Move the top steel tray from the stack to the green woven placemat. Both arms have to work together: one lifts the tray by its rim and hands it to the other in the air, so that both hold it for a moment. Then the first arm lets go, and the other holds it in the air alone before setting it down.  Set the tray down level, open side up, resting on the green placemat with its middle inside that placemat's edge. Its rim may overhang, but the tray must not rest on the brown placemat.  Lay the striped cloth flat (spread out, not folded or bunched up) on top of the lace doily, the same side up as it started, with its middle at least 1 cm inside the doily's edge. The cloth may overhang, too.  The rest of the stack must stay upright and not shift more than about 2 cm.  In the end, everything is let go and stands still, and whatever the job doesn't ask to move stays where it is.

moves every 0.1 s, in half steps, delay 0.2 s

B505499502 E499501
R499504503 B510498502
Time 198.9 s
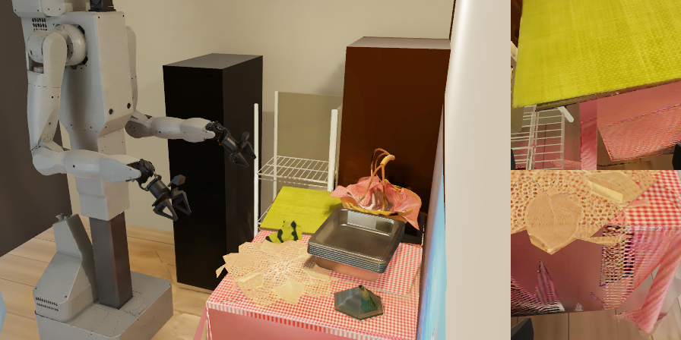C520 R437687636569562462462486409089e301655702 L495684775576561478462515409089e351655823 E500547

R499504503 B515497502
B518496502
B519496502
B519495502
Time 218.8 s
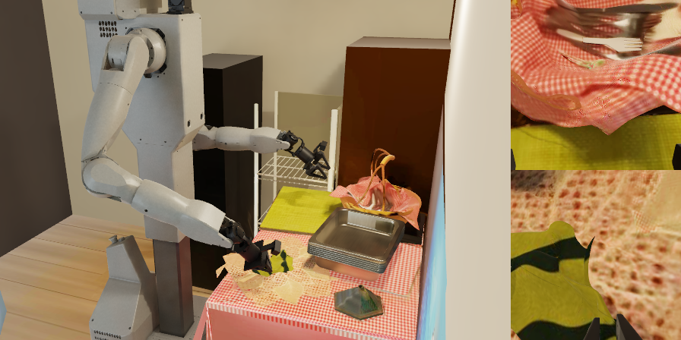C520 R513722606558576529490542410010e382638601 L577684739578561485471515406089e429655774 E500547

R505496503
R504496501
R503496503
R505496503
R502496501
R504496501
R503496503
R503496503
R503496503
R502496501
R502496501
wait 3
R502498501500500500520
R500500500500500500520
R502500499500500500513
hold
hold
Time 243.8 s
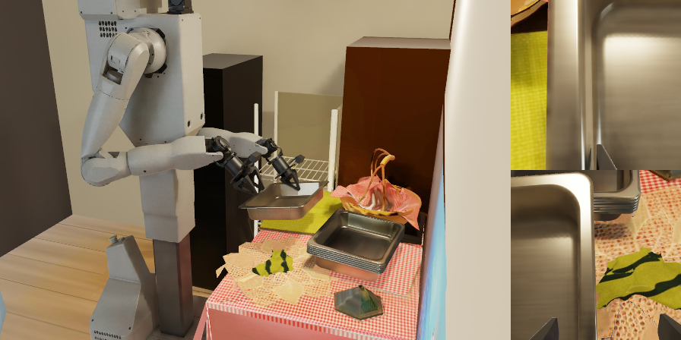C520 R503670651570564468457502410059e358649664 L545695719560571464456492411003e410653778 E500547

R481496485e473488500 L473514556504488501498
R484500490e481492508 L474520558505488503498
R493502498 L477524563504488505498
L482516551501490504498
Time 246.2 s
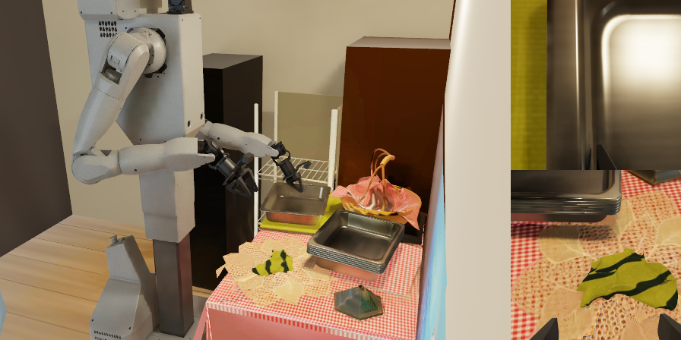C520 R498669647571562467457501410059e352647663 L553716765552584483475496403003e420650797 E500547

L507514508
L500512508e509494516
L494512508e503494518
L496510514
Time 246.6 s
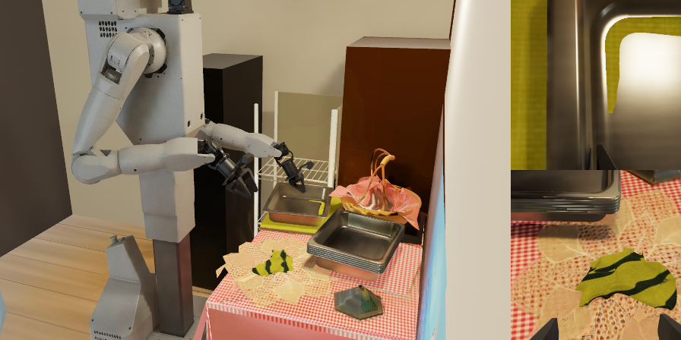C520 R498669647571562466457501410059e352647663 L555716765551584482475495403003e423650797 E500547

L493512511
L493512511
L493512511
L492510509
L494508508
L494508508
L494508508
L496506507
L496506507
L495506506
L493506506
L493506506
L496506507
L496508507
L494508508
L493506506
L496506507
L496506507
L496506507
L495506506
L493506506
L493506506
L496506507502500501540
L498504507502498501540
L496506507504498501540
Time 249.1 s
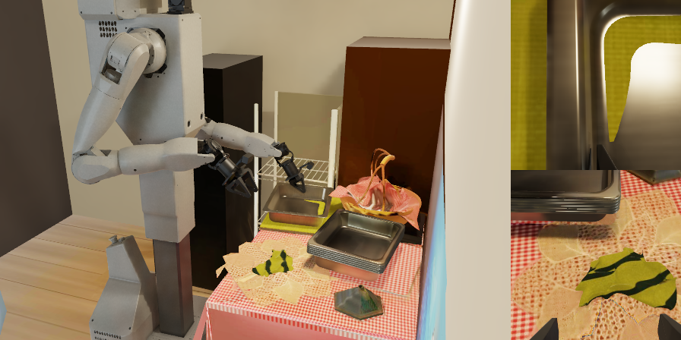C520 R498669647571562466457501410059e352647663 L555716765551584482474495404007e423649799 E500547

L496506507504500501528
L495508506504500501515
L496506507504500501506
L495506506
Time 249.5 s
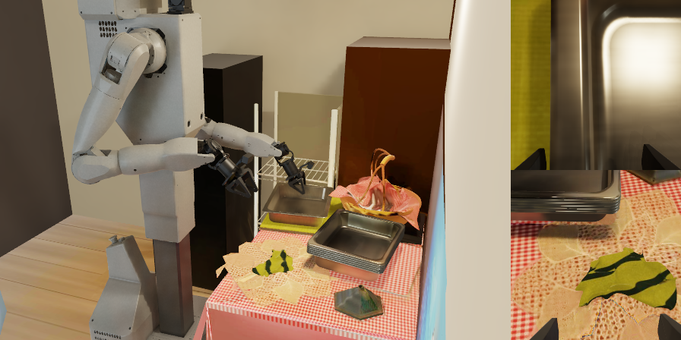C520 R498669647571562466457501410059e352647663 L556716765552584482474495403059e423649799 E500547

L493508506
L496508507
L490486509503498495500
L486466510501498489500
L474444512499498482500
L466436510497498478500
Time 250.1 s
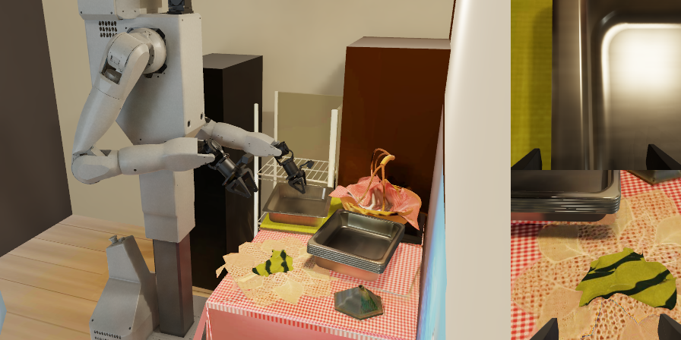C520 R498669647571562466457501410059e352647663 L556713765554582481474495403059e422649799 E500547

L450436494501498477500e420480526
L439442477503498476500e415480517
L443458471504500480500
L452472479504500486500
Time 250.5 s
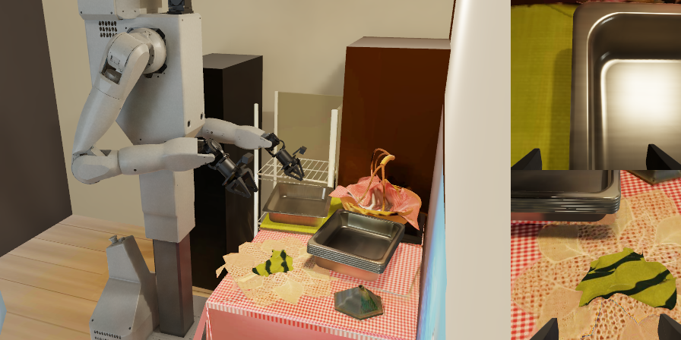C520 R498669647571562466457501410059e352647663 L550696764570568480475497403059e409646802 E500547

L473492494505500494500
L487502504
L496506507
L498506507
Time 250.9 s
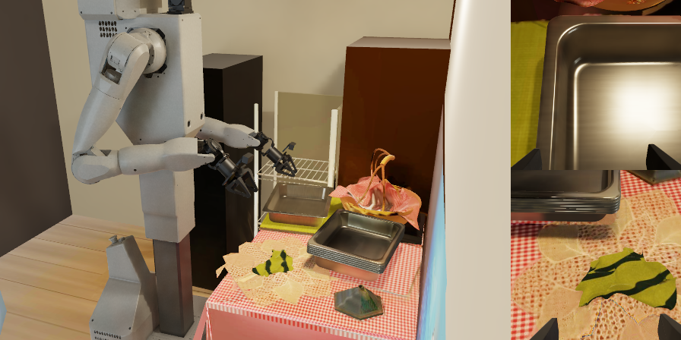C520 R498669647571562466457501410059e352647663 L544693760574564478474498404059e401645803 E500547

L498506507
L498506507
L498506507
L497504505
L497502503
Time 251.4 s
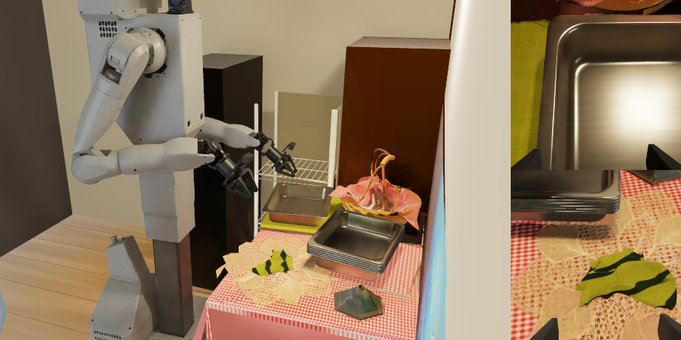C520 R498669647571562466457501410059e352647663 L544693760574564479474499403059e400645803 E500547

hold
hold
hold
hold
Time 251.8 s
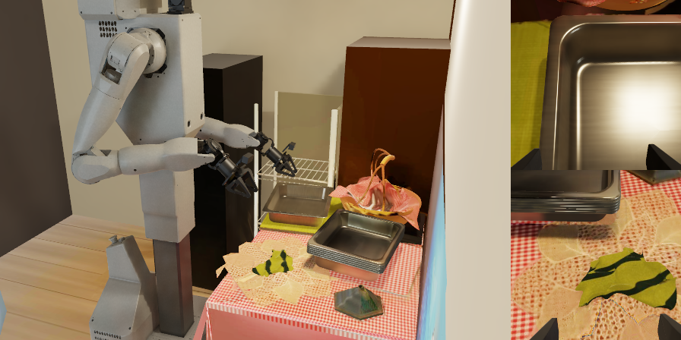C520 R498669647571562466457501410059e352647663 L544693760574564480474499403059e400645803 E500547

hold
hold
hold
hold
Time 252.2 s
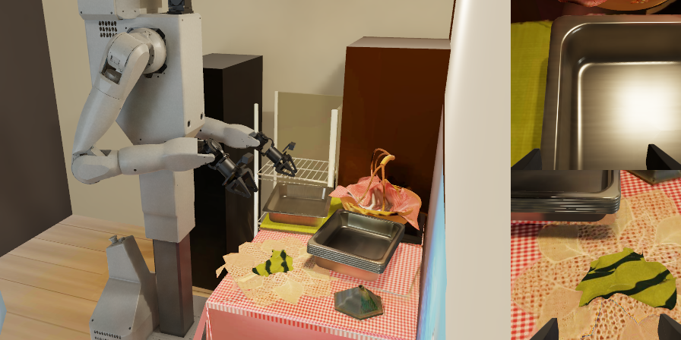C520 R498669647571562466457501410059e352647663 L544693761574564480474500403059e400645803 E500547

hold
hold
hold
hold
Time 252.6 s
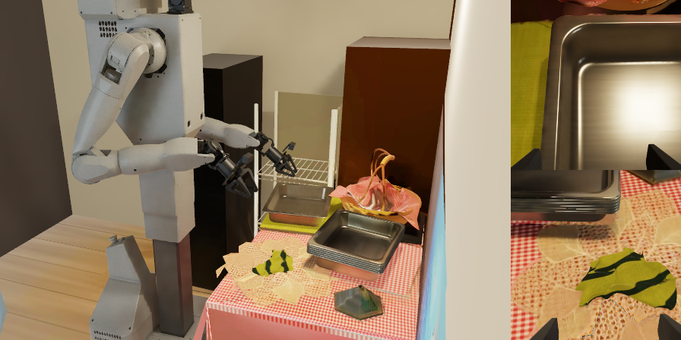C520 R498669647571562466457501410059e352647663 L544693761574564480474500403059e400645803 E500547

done
